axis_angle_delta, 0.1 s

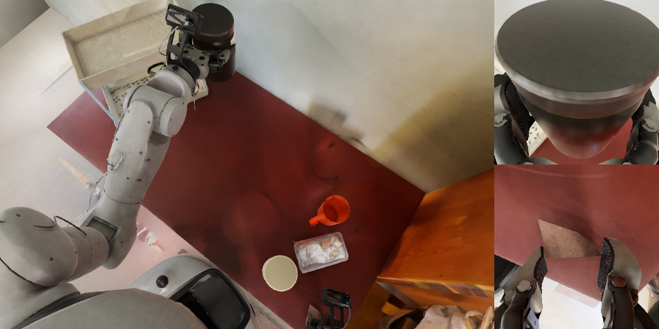R 284 -196 25, 13 30 -94, 57 -80 -18, 51. L 495 483 394, 87 43 -23, 44 -90 0, 96. Camera 232 51 966, 20 24 -95, 76 -65 0

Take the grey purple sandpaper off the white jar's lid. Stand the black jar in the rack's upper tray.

right position: 0.0 0.0 0.0; rotation: 0.37 -0.07 0.93 0.1; gripper: 4.0
left position: -1.8 6.4 3.1; rotation: 0.07 -0.20 0.98 7.7; gripper: 5.5
